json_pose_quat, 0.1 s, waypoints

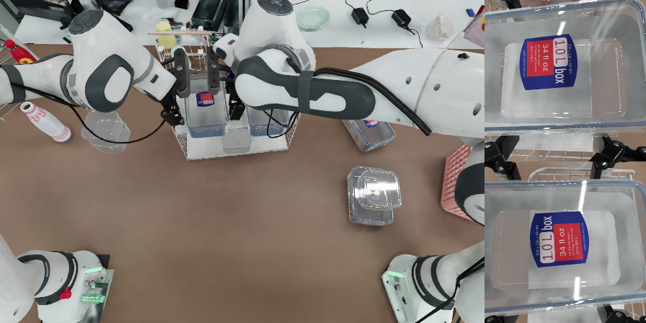R 473 53 255, 4 32 -95, 99 13 8, 88. L 457 184 256, 12 -30 -95, -99 -13 -8, 88. Camera 1 4 909, 40 1 -91, 1 -100 0
{"right": {"position": [0.473, 0.053, 0.255], "rotation": [0.090, -0.647, -0.745, -0.133], "gripper": 0.088}, "left": {"position": [0.457, 0.184, 0.256], "rotation": [0.075, 0.738, -0.655, 0.145], "gripper": 0.088}}

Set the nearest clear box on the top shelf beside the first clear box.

{"right": {"position": [0.470, 0.064, 0.250], "rotation": [0.095, -0.643, -0.747, -0.140]}, "left": {"position": [0.459, 0.175, 0.251], "rotation": [0.075, 0.739, -0.652, 0.154]}}
